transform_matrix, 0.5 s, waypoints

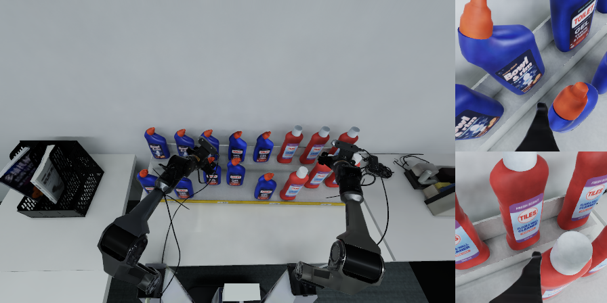R 399 -450 296, 72 -34 -61, -41 -91 3, 73. L 419 87 268, 65 -32 -69, -64 -72 -28, 66. Camera -71 30 947, 62 -4 -79, -2 -100 3
right matrix: 0.564 -0.410 0.717 0.399 -0.232 -0.912 -0.339 -0.450 0.792 0.025 -0.610 0.296; gripper: 0.073
left matrix: 0.405 -0.639 0.654 0.419 -0.620 -0.718 -0.317 0.087 0.672 -0.277 -0.687 0.268; gripper: 0.066

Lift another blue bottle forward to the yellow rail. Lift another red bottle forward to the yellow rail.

right matrix: 0.572 -0.416 0.707 0.397 -0.252 -0.909 -0.332 -0.448 0.781 0.012 -0.625 0.292; gripper: 0.074
left matrix: 0.412 -0.641 0.647 0.417 -0.622 -0.717 -0.315 0.087 0.666 -0.273 -0.694 0.264
